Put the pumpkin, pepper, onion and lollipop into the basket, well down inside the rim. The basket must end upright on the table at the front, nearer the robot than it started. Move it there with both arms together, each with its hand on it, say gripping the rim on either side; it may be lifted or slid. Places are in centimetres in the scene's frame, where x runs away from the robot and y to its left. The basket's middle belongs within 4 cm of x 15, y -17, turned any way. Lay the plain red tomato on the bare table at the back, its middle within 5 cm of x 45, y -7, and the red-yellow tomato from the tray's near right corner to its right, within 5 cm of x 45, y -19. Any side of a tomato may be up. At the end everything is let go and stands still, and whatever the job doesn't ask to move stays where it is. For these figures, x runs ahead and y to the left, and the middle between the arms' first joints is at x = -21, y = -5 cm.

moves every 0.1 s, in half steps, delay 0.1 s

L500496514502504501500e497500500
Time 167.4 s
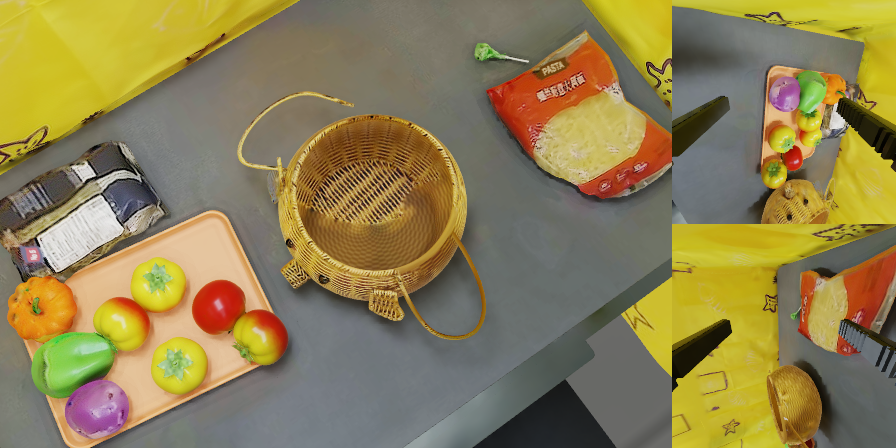C575 R606740334448537577520593469092e660706204 L429739234468585543453447571092e510713208

R504502501 L509488557502518504500e492498504
R504502501 L517476607503536507500e483496510
L532464649503550510500e474494516
L556454678504562515500e469492520
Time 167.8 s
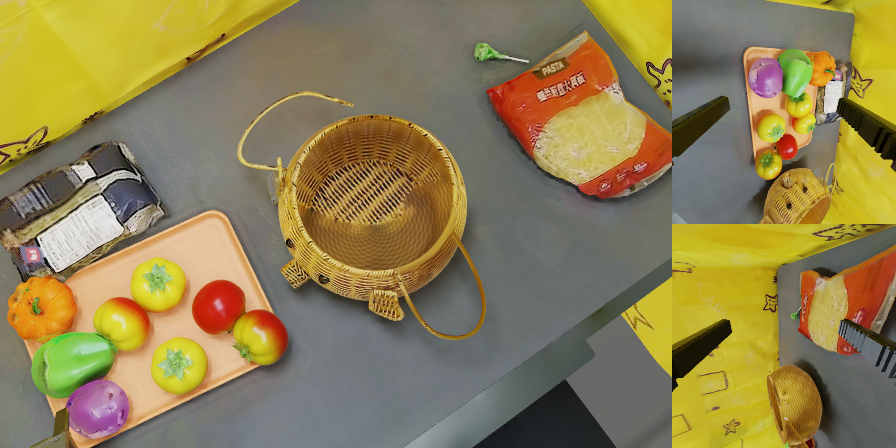C575 R606739334447537577520593469092e660706204 L431736250473582550468444576092e508713209

L585452689501570520500e468490521
L612458681495574521500e464486524
L634472660488576524500e460482526
L647492632484576526500e460480526
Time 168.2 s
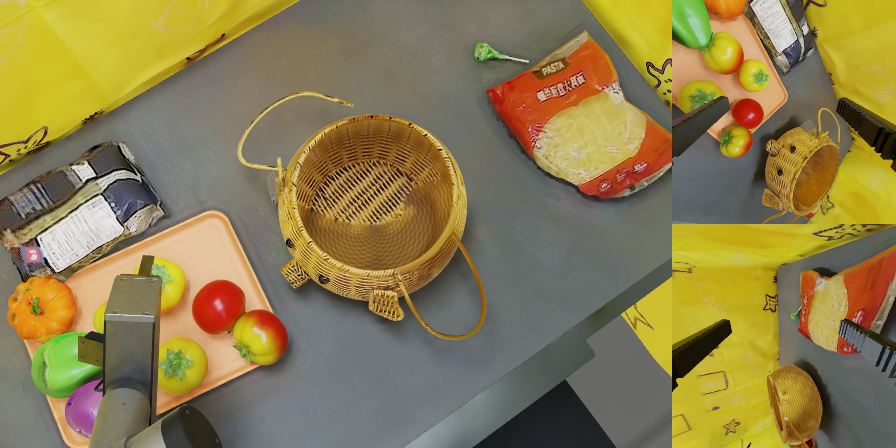C575 R606739334447537577520593469092e660706204 L455726292493581558525445580092e499710214

L645516597479570527500e463480525
L632536563475562529500e467478523
L607550531473554528500e471478521
L581558510473544525500e475480519
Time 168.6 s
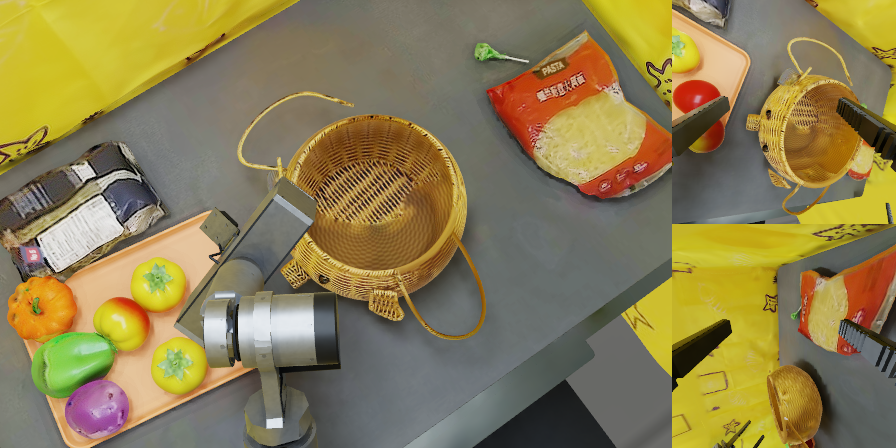C575 R606739334448537577520593469092e660706204 L480731307501588547565463567092e493706219

L554556496475534522500e478482514
L531546490481524516500e484488509
L514528490489514512500e492494504
L503512495495504507500e497498500
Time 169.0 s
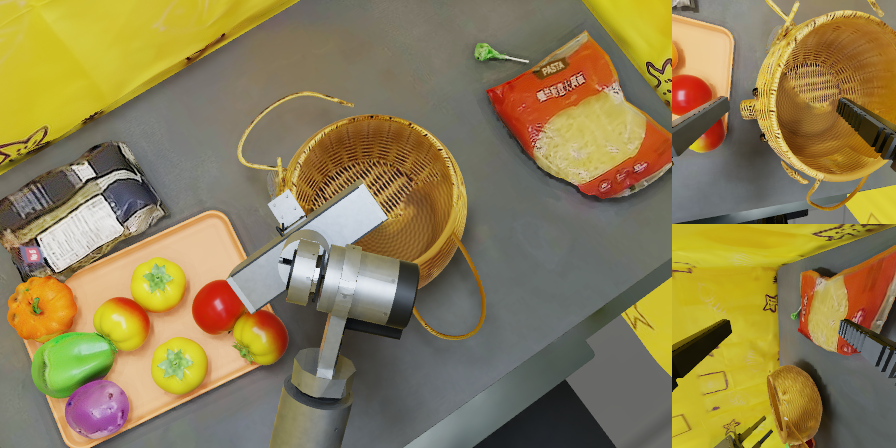C575 R606739334448537577520593469092e660706204 L491741307498594534582482554092e489703221

hold
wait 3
R491502499500498500500e499502502
R469506495501492498500e493510507
R438508491502484497500e486522517
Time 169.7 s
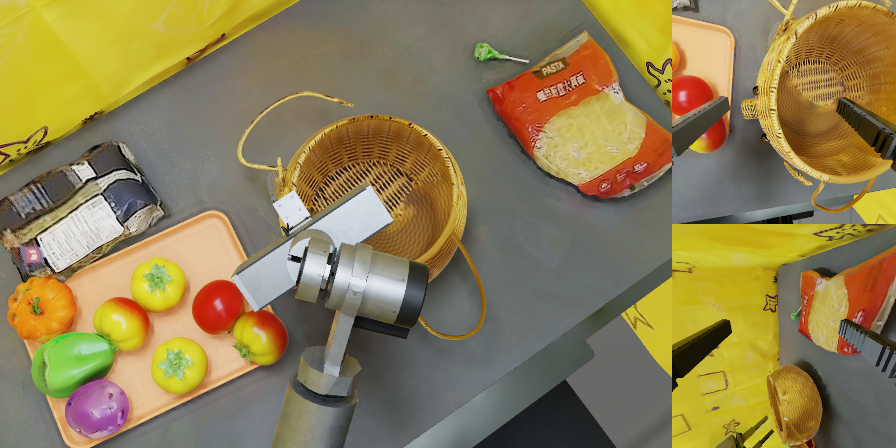C575 R605740334447537576521593469092e659707205 L491742307497594533583484554092e489703222

R408510485502476494500e477532526
R387510477503468492500e470540535
R371512471505462489500e463544542
R362514467508458486500e457548551
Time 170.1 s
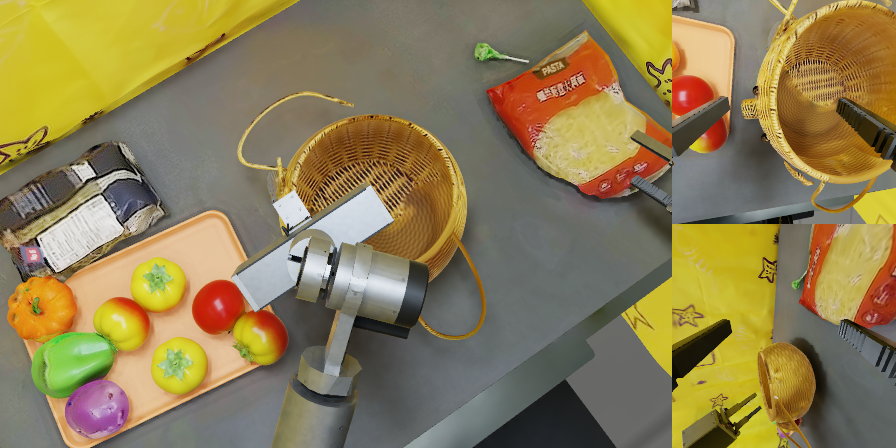C575 R584742329435539565531592476092e654713211 L491742307497594533583484554092e489703222

R360514463508456481500e451548559
R365514459512456476500e446546563
R375514462514458473500e443540567
R391514468517458468500e440536575
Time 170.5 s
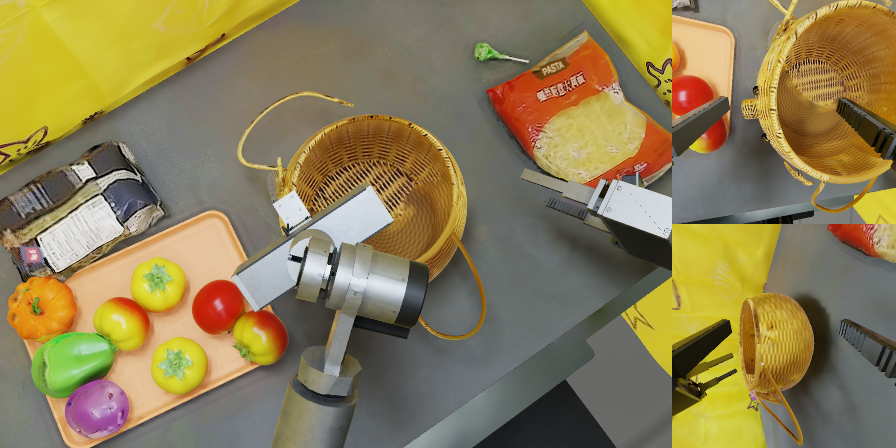C575 R556746321424547544550586495092e644723223 L491742307497594533583484554092e489703222

R410514478520462465500e438532578
R430510492520468461500e435524579
R448506508523474460500e435516579
R465498522525480461500e440510575
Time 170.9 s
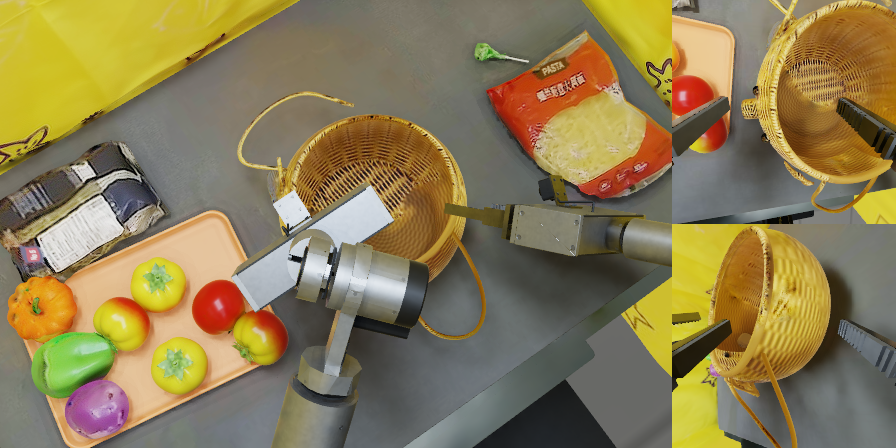C575 R537750317431564532572565525092e630729241 L491742307497594533583484554092e489703222

R483492532524486463500e445504571
R494484540522492464500e449498566
R502478543522498469500e451494559
R506474543521502473500e460492550
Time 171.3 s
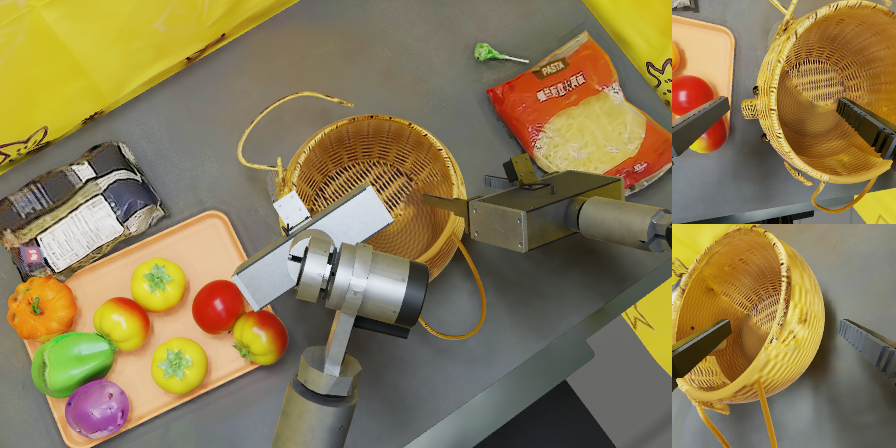C575 R535747325447575539584539539092e619729254 L491742307497594533583484554092e489703222

R510476539516502477500e467492540
R508478527510502485500e477492530
R506486516507502493500e489496516
R503496507e497498505
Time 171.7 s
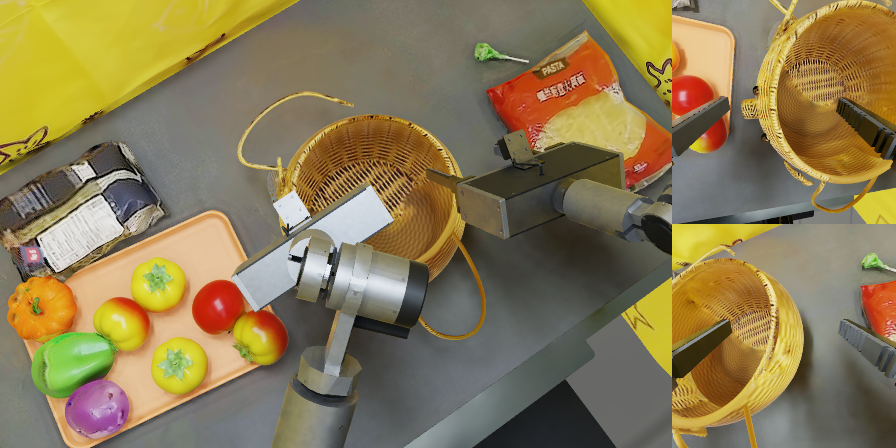C575 R537744330456577546588526541092e614728261 L491742307497594533583484554092e489703222

hold
hold
hold
hold
R494506501500500500460 L493506495500500500460
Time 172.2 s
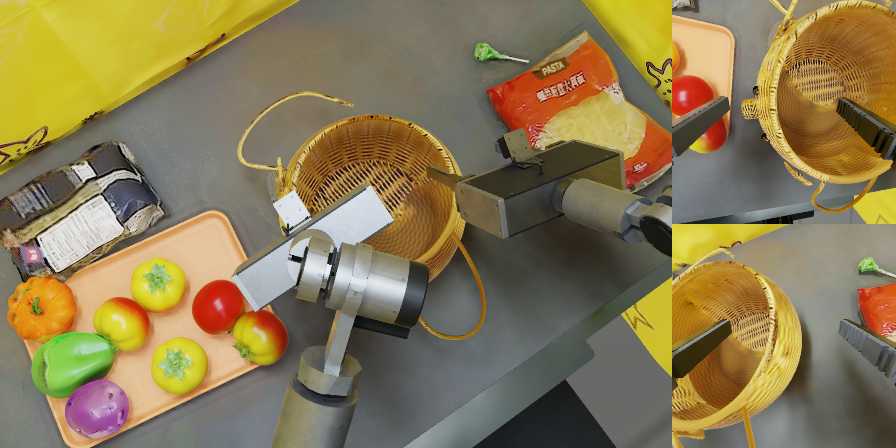C575 R537743330457577547588525541092e614728261 L491742307497594533583484554092e488703221

R489512502500500500460 L486512492500500500460
R490510500500500500463 L486510495500500500463
R492512504500500500476 L491512499498500499476
R493514507500500500489 L493516500500500500489
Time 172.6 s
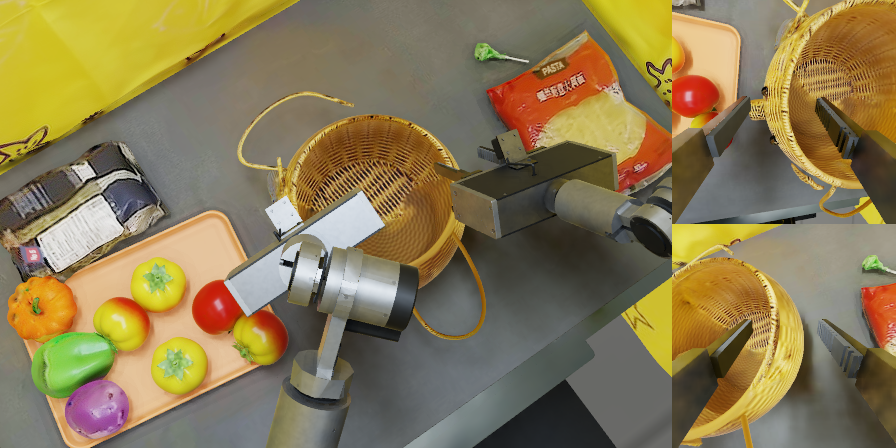C575 R535745331457577547588524540053e614728261 L488744306496595532583485554052e487704220

R493512507498500499495 L493514500
R495510507 L494514501e485504497
R495508507 L499514504e487500498
R494508505 L499514504
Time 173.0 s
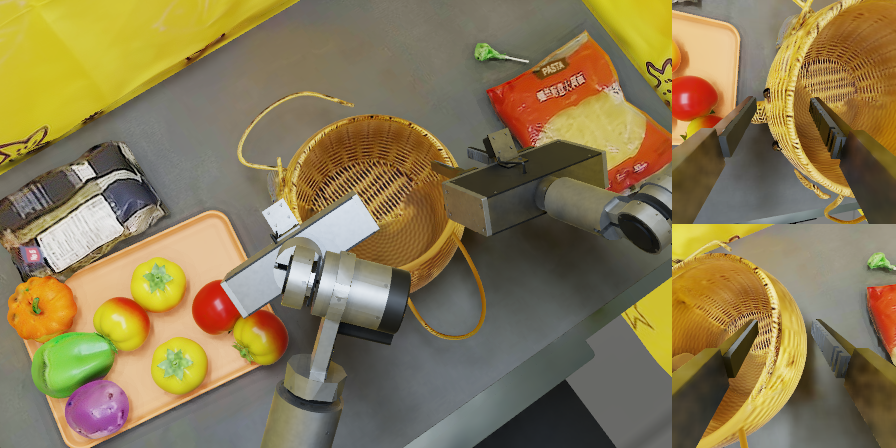C575 R534748332457577547588524541046e613728262 L488747306497594533583484553045e486705219

R495508504 L499512504
R496504502 L499508502
R498504503 L499506502
R498506503 L500508503
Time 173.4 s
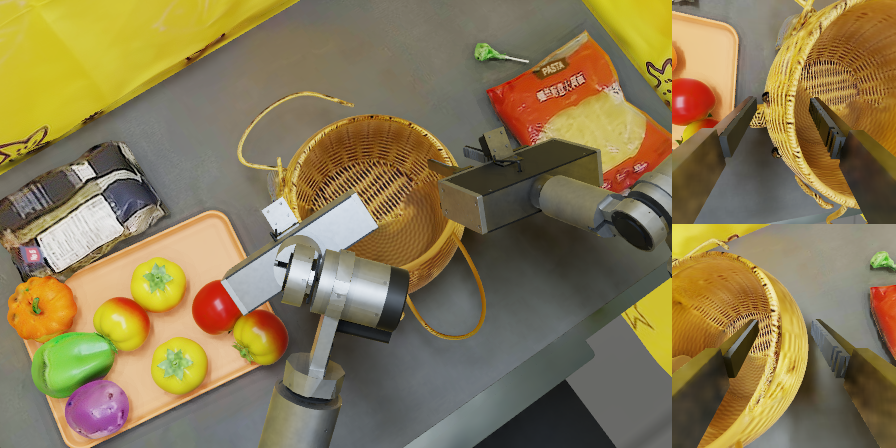C575 R533749333457577547588524541045e613728262 L487748307496594533583485553045e485705219

R498506503 L500508503
R496506502 L500508503
R496504502 L499508502
R498504503 L499506502
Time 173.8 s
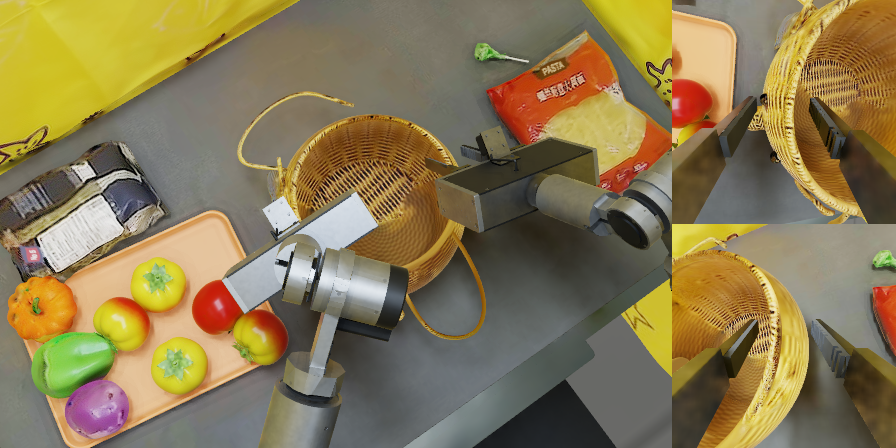C575 R532750334457577547588524541045e613728263 L487750308496594533583484553045e485705219

R498504503 L499506502
R499504502 L502506501
L502502501
R498500499500500500460 L500500500498500499460
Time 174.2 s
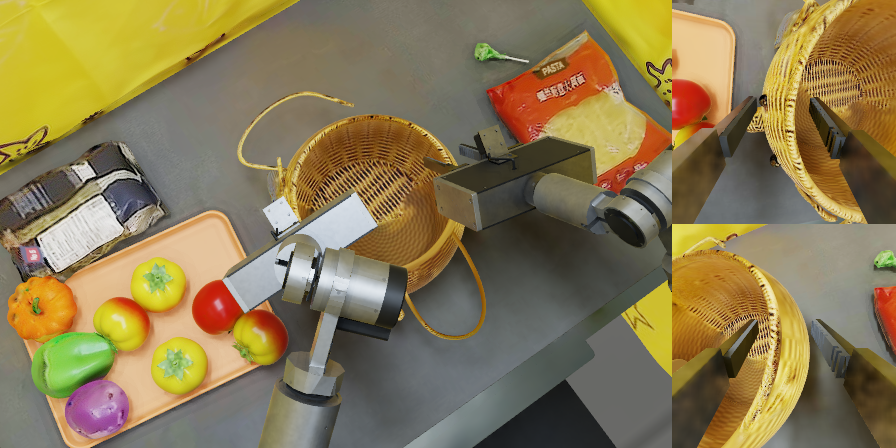C575 R532751334457577547588524541045e613728263 L487751308496594533583484553045e485706219

R498500499500500500460 L500500500500500500460
R500500500500500500465 L500500500500500500465
R500500500500500500478 L500502500500500500478
R500500500500500500483 L500500500500500500484
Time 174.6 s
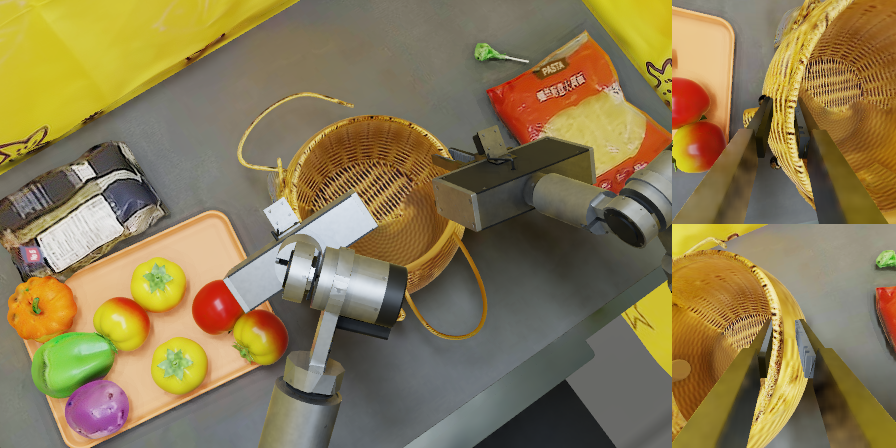C575 R531751334457577547588524541017e613728263 L488752308497595532583484554016e485705219

R500500500500500500483 L500500500500500500484
R500500500500500500483 L498500499500500500484
R500490500 L500492500
R500482500 L500482500
R500488500 L500488500
R499496502 L499496502
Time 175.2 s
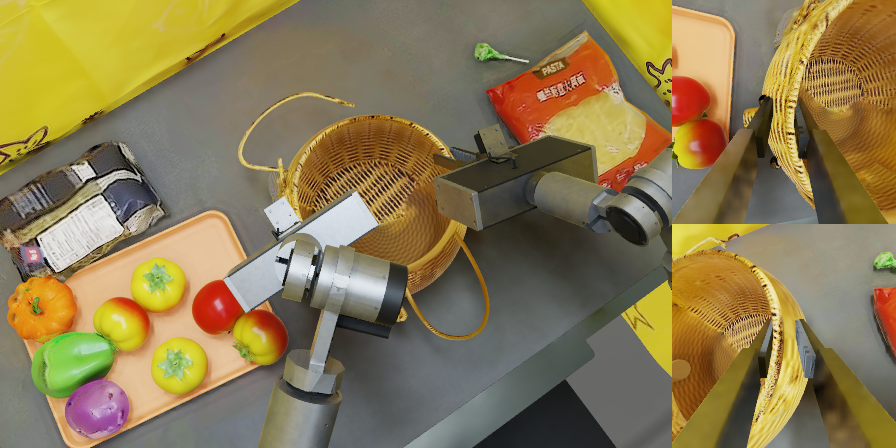C575 R532749334457578546588524541017e613727263 L488750308497595532583484554016e485705220

hold
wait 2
R511500495 L509500494
R521500488 L519500487
R523500484 L523500484
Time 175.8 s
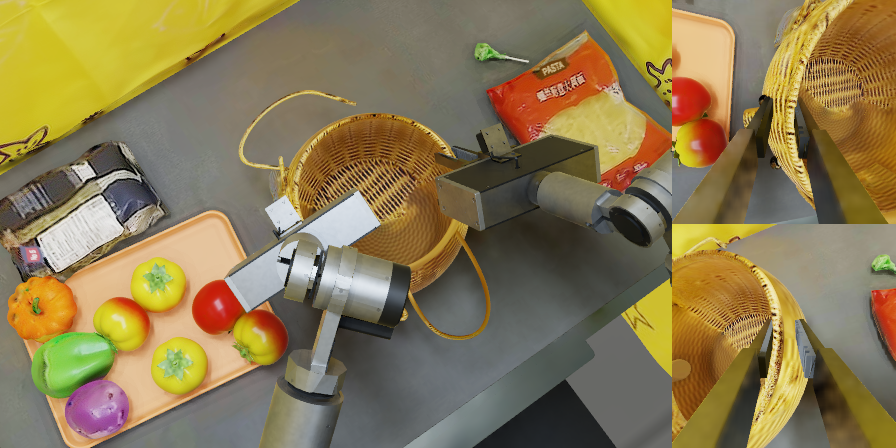C575 R533749333457577547588524541017e613728263 L489749307497595532583484554016e486705219

R522500486 L523500484
R522500486 L522502486
R523502484 L522502486
R523500484 L522500486
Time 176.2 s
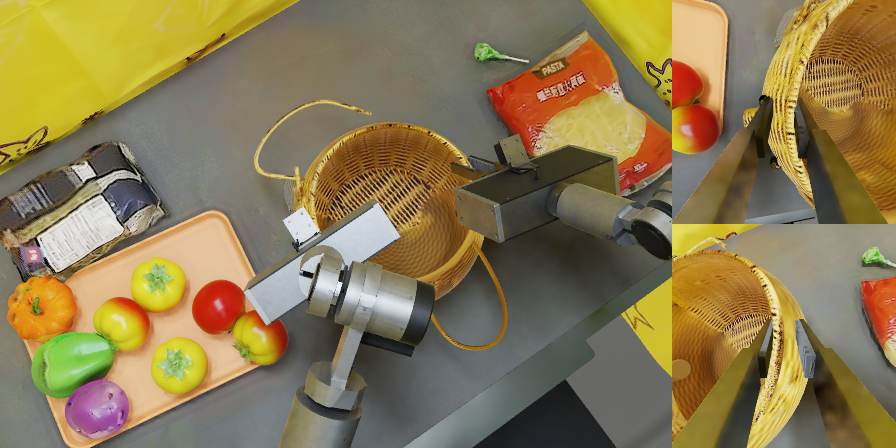C575 R538749330457577547588524541017e617729260 L494750304497595532583484554016e488707218

R524500487 L523500484
R524500487 L523500484
R523502484 L523500484e497508493
R523502484 L520500485e496508492
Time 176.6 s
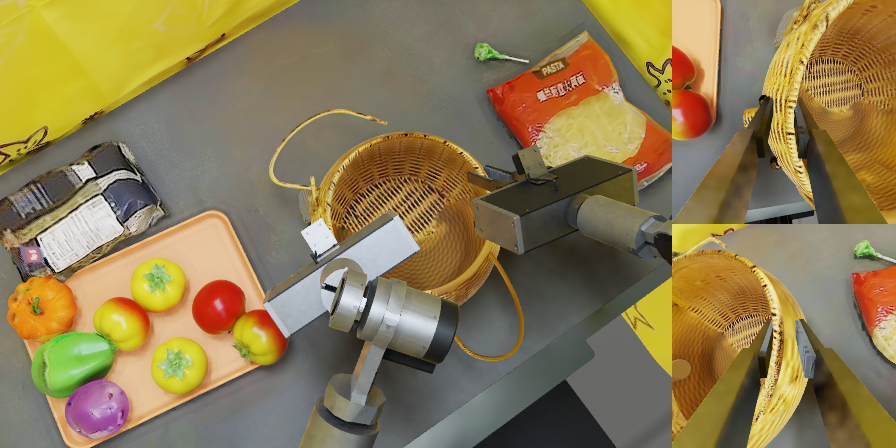C575 R542749327457577547588524541017e621730257 L499749301497595532583485554016e491709216

R522500486 L520502485
R522500486 L525502486
R523500484 L522500486
R525500486 L522500486
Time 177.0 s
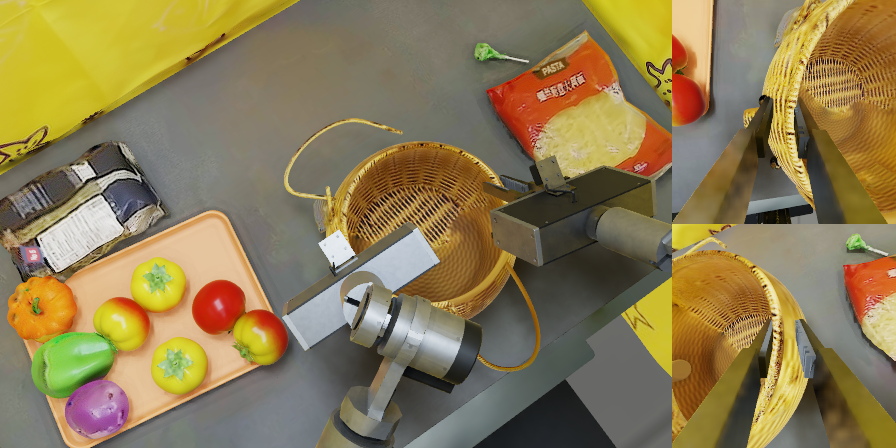C575 R548749323457577547588524541017e625731254 L504750298497595532583485554016e492711215

R524502487 L522500486
R522502486 L523500484
R523500484 L523500484
R523500484 L520502485
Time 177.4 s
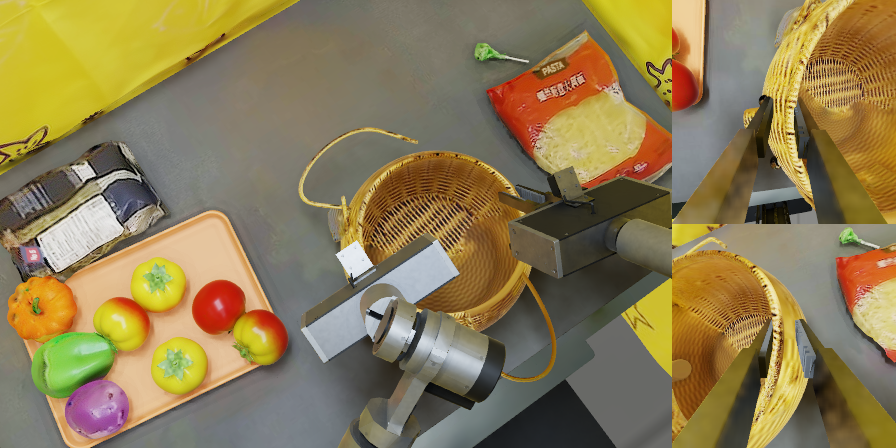C575 R552749320457577546588524541017e629732251 L509750295497595532583485554016e495713213

R522502486 L522500486
R524502487 L523500484
R525500486 L523500484
R523500484 L523500484
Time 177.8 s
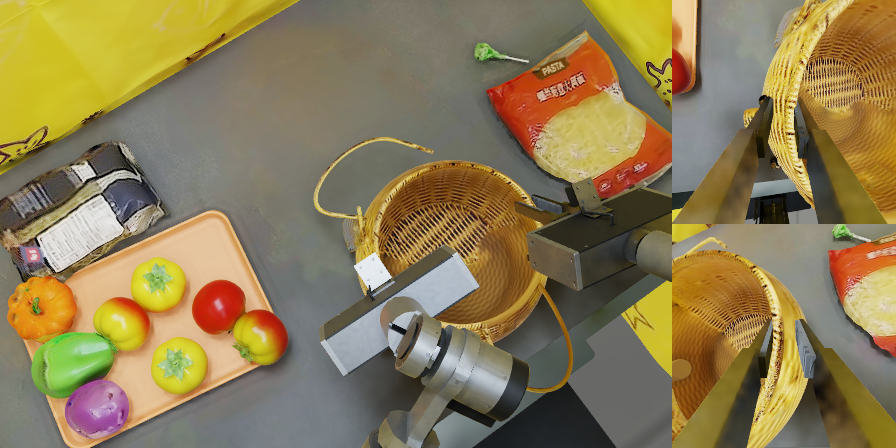C575 R557749318457577546588524541017e634732248 L513750292497595532583485554016e497714212

R523500484 L522500486
R522508486 L521508488
R521514488 L519514487
R515512493 L514512490e520510485
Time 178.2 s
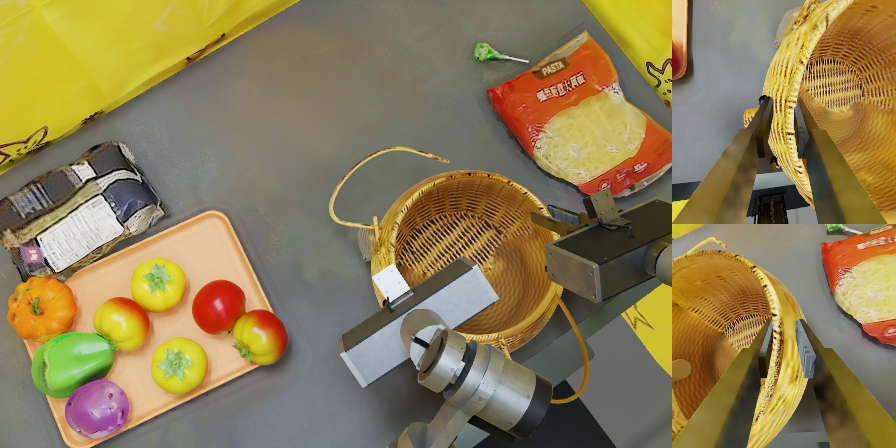C575 R561750315457577546588524541017e639732245 L517751289496595532583485554016e499715210

R507506497500500500523 L505506496500500500525e517506490
R501502498500502500523 L501502498500500500525
R500500500500500500518 L500500500500500500519
R500500500500500500505 L500500500500500500506
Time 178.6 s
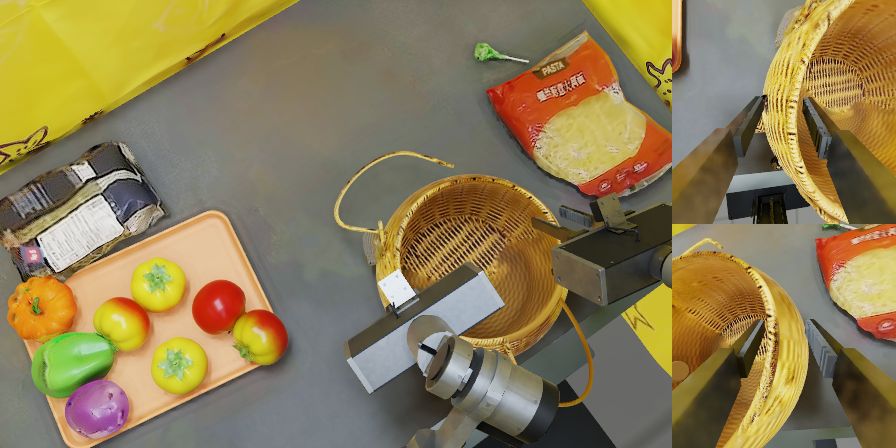C575 R563751315458577547588524540037e641732244 L518752288496595532583485554037e502716209

hold
hold
hold
R506490495 L501488496
R510480490 L501478491
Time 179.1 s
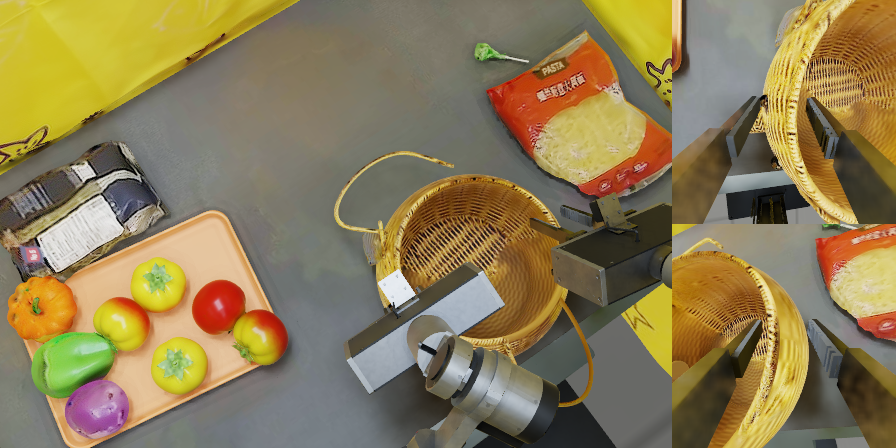C575 R563750314457577547588524540039e641732244 L518751288496595532583485554040e502716209

R511478488 L501474491
R512480486 L501474491
R512480486 L500474493
R512480486 L501474491
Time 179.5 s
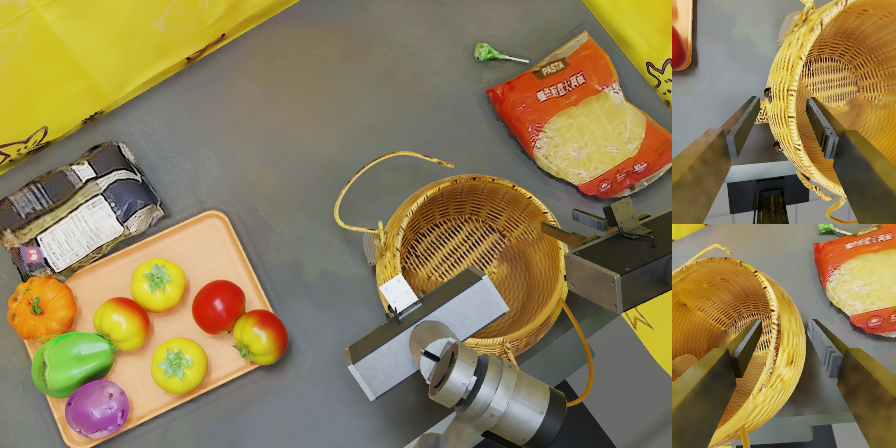C575 R566746312457577547588524540039e641731243 L519746286497595532583485554040e503715210

R512478486500500500540 L501472491500500500540
R512478486500500500540 L501472491500500500540
R511480488500500500537 L501474491500500500540
R511480488500500500524 L501474491500500500528
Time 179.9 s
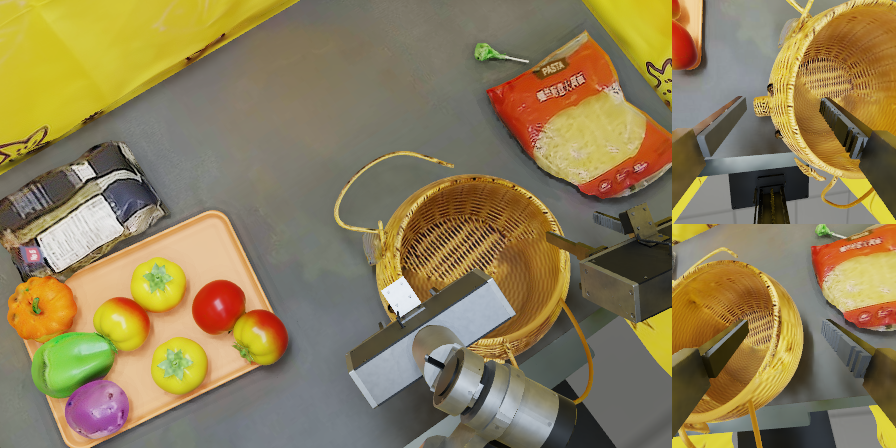C575 R568742309457577547588524540069e639731241 L519741284497595532583485554070e504713211

R506488492500500500511 L501484496500500500515
R502496497 L500496500
hold
hold
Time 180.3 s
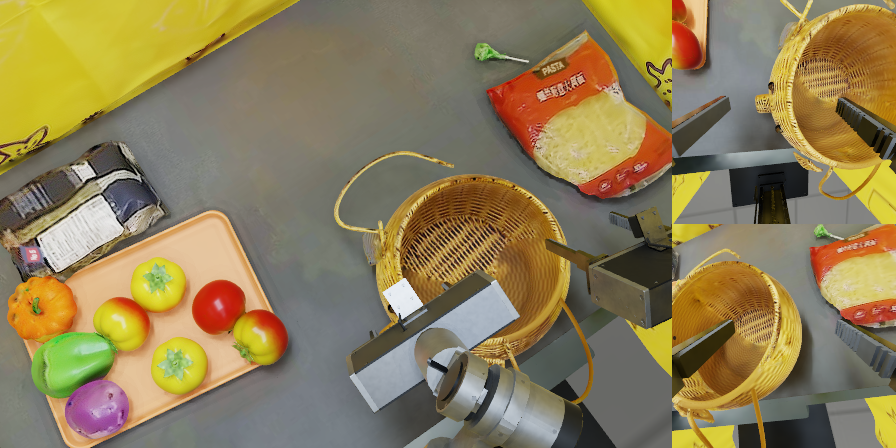C575 R569740307457577547588524540087e639731241 L519738283497595532583485554091e504713212

hold
L492504501e497502498
L464512502497494500500e488504496
L429522504494488501500e479506495
L396532503493482503500e470510494
L367540497490478503500e462512491
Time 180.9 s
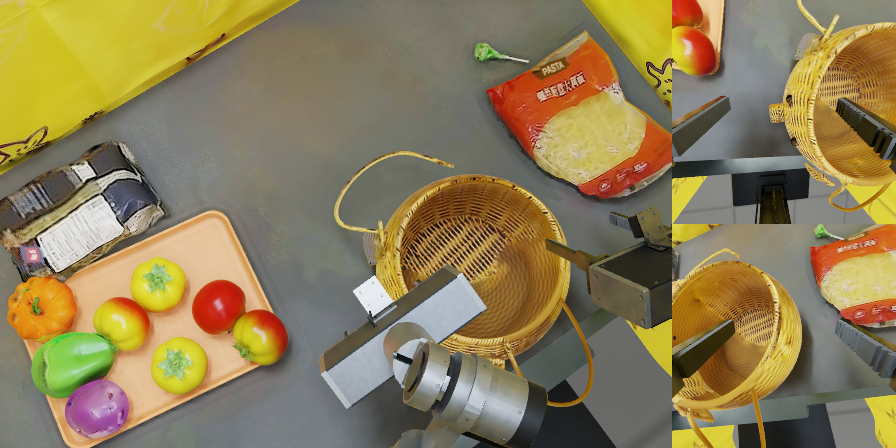C575 R569740307457577547588524540087e639731241 L509741284495595529580486559091e501713212

L344544486490474503500e456510489
L330544474490470503500e453510487
L323544459488470504500e450508487
L323540446489470502500e450506487
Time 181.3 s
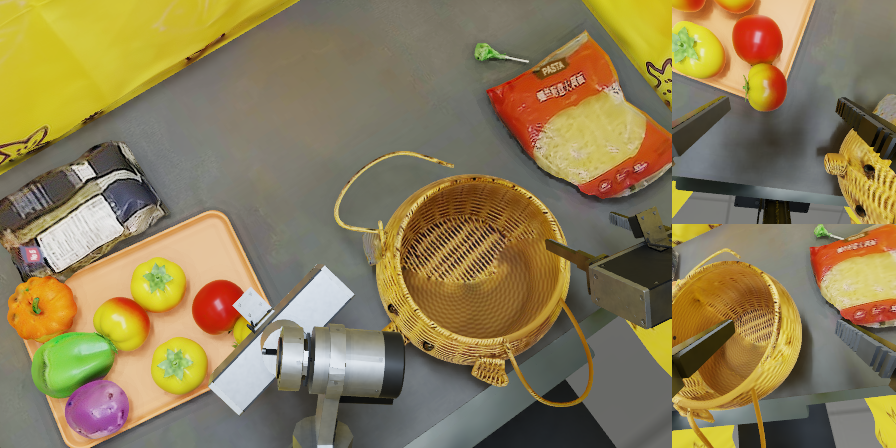C575 R569740307457577547588524540087e639731241 L475750280488597520567493574091e493716209

L332532436492470501500e454504485
L347528429492470501500e459504486
L368522430493474503500e462502488
L394516435494478501500e469502488
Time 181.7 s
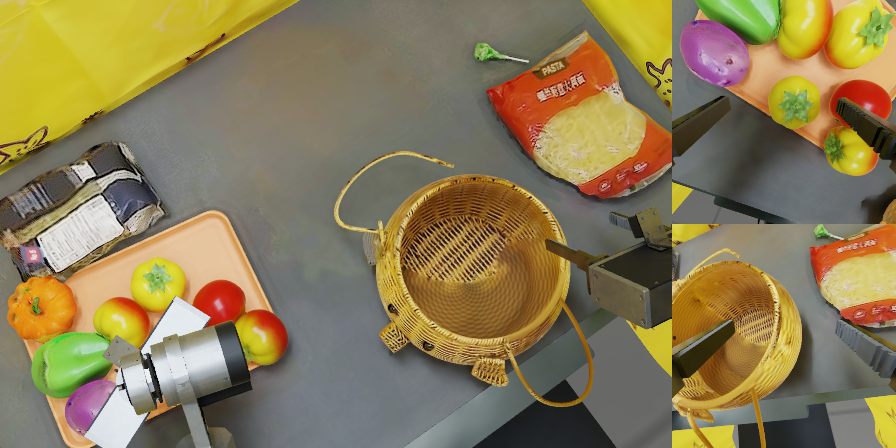C575 R569740307457577547588524540087e639731241 L441757266483598510549499587091e483717207

L425512447496484499500e479500492
L456506469497492500500e488500496
L485502490e497500498
hold
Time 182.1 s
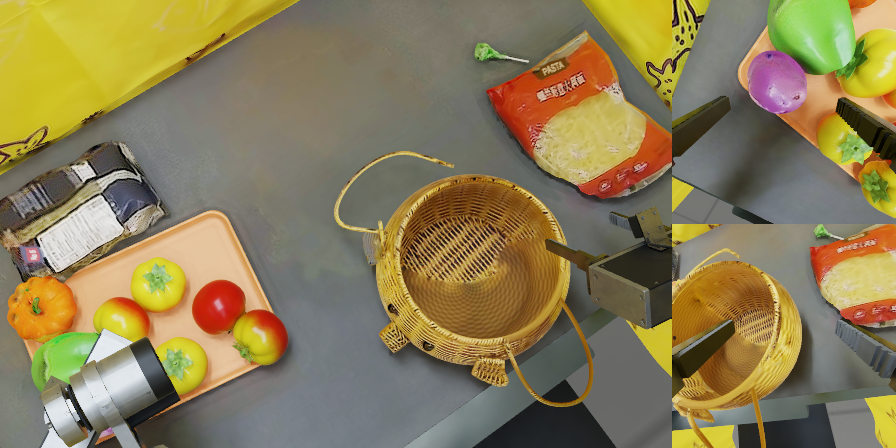C575 R569740307457577547588524540087e638731241 L428759257482598506541502591091e479717205

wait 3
R488500499502498501500e500500503
R457496495504490505500e494504513
R417492486504478508500e483506527
R380488472508468510500e469508541
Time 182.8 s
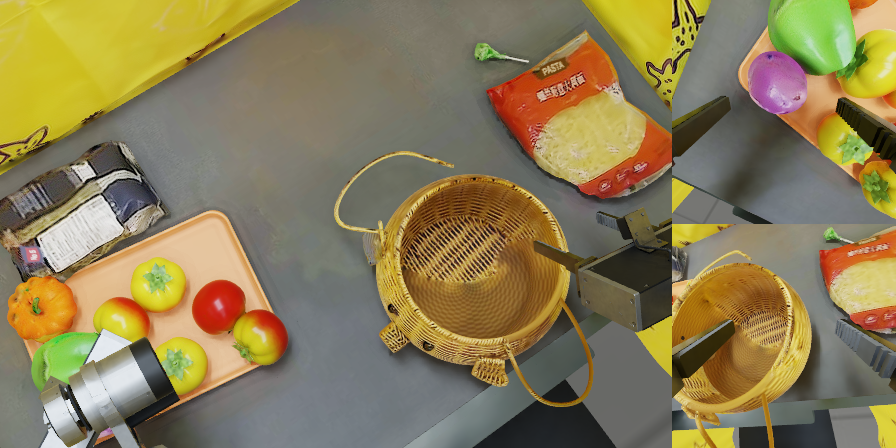C575 R563739306453576546585525545087e637731243 L428759257482598506541502591091e479717205

R355486459509460511500e464506551
R340486442512456511500e456504562
R335490428513452509500e452502572
R340500418514450508500e449496576
